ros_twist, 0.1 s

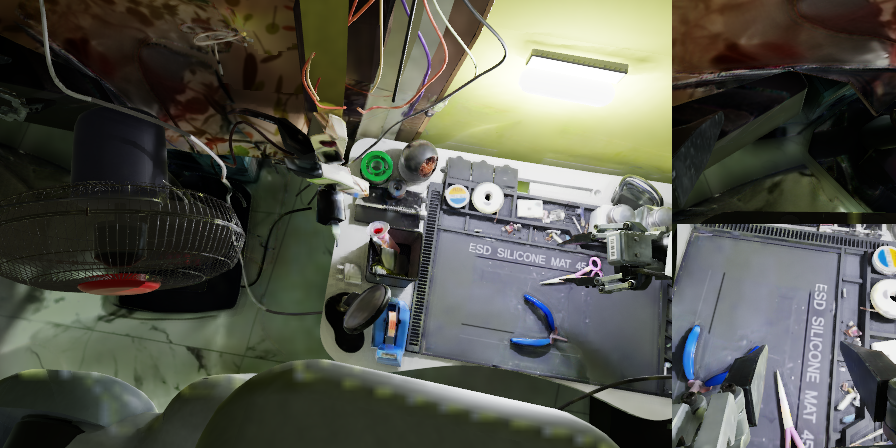R 330 -261 107, -6 61 -79, 97 21 9, 50. L 424 564 161, 50 -30 -82, -51 -86 0, 101. Camera 107 36 974, 23 5 -97, 21 -98 0

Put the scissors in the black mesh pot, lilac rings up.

right_twist: {linear: {x: 0.019, y: -0.106, z: -0.039}, angular: {x: -0.47, y: -0.11, z: 0.09}}
right_gripper: {position: 0.052}
left_twist: {linear: {x: 0.000, y: 0.000, z: 0.000}, angular: {x: 0.00, y: 0.00, z: 0.00}}
left_gripper: {position: 0.101}
